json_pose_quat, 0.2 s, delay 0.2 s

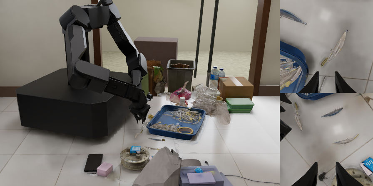R 388 -219 166, 5 31 -95, 94 -33 -5, 26. L 325 -74 74, 12 -8 -99, -92 -39 -8, 22. Camera 904 -1666 876, -32 88 -34, 94 34 0
{"right": {"position": [0.388, -0.219, 0.166], "rotation": [0.113, -0.808, -0.567, -0.113], "gripper": 0.026}, "left": {"position": [0.325, -0.074, 0.074], "rotation": [0.001, -0.829, 0.554, -0.075], "gripper": 0.022}}

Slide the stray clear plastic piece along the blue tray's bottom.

{"left": {"position": [0.377, -0.022, 0.084], "rotation": [0.003, -0.938, 0.324, -0.120], "gripper": 0.024}}
